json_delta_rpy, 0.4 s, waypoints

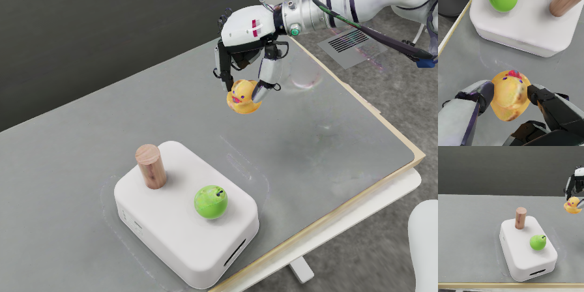R 391 124 245, -19 16 -97, 61 80 2, 36, tips 28 39 154, 28 102 158, 2 70 89, -17 70 84, -36 71 81. Camera -46 260 753, 54 -11 -84, -22 -98 -1

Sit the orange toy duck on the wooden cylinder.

{"arm": {"position": {"x": -46.4, "y": 137.8, "z": 23.7}, "rotation": {"roll": -0.3, "pitch": -0.5, "yaw": 12.1}, "grip": 0.15, "thumb": {"thumb_x": 0.1, "thumb_y": -0.4, "thumb_z": 0.0}, "index": {"index_x": 0.2, "index_y": 0.8, "index_z": 0.2}}}
